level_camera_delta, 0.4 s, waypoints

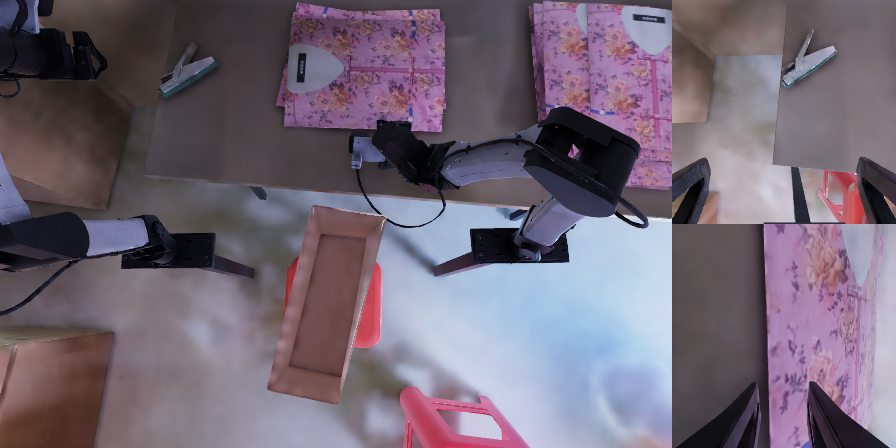R 81 810 390, -30 61 73, 2 -76 65, 33. L -455 538 388, -2 88 47, 100 2 1, 98. Camera 849, -3 98 20, 100 3 0

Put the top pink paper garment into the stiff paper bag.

R503516510499500501499
